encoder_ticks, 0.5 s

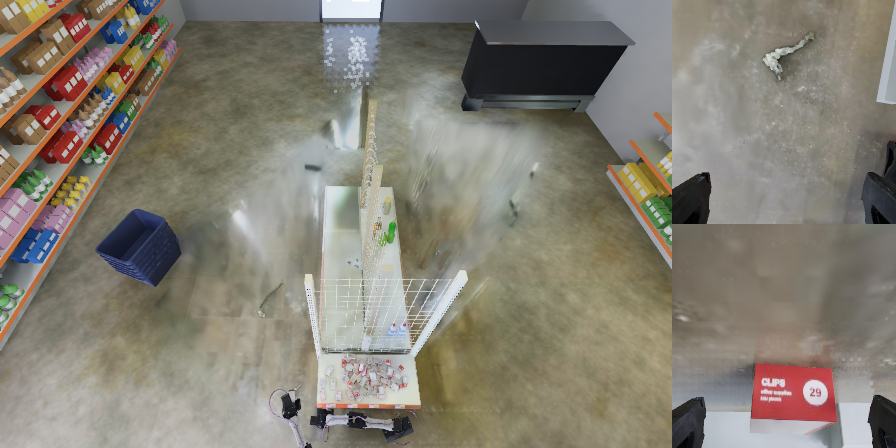R joints 67 167 134 -56 34 -93, 289 130 26, 51 -21 -83, 35 94 -2, 74. L joints 8 90 76 -52 7 17, 367 340 302, 40 -7 -91, -18 -98 0, 68. Camera -90 180 2831, 57 -20 -79, -33 -94 0
2811,3947,3572,1408,2431,988,74,2139,3076,2908,1454,2133,2241,68

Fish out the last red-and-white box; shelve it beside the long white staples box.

2787,3979,3587,1442,2431,953,74,2139,3076,2908,1454,2133,2241,70
